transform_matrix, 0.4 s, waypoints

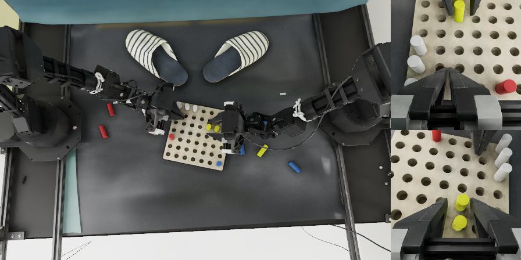R -28 -30 35, 15 78 -60, 99 -11 11, 27. L 14 60 29, -18 -73 -66, -97 24 0, 0. Camera -219 23 875, 22 -1 -98, -5 -100 0
right matrix: -0.024 0.988 0.151 -0.028 0.611 -0.105 0.784 -0.030 0.791 0.111 -0.602 0.035; gripper: 0.027
left matrix: -0.160 -0.970 -0.181 0.014 -0.640 0.241 -0.729 0.060 0.751 -0.001 -0.660 0.029; gripper: 0.000

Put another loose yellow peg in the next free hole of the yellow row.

right matrix: -0.021 0.987 0.157 -0.027 0.607 -0.112 0.787 -0.029 0.794 0.112 -0.597 0.057; gripper: 0.028
left matrix: -0.188 -0.968 -0.166 0.015 -0.647 0.249 -0.721 0.067 0.739 -0.028 -0.673 0.054
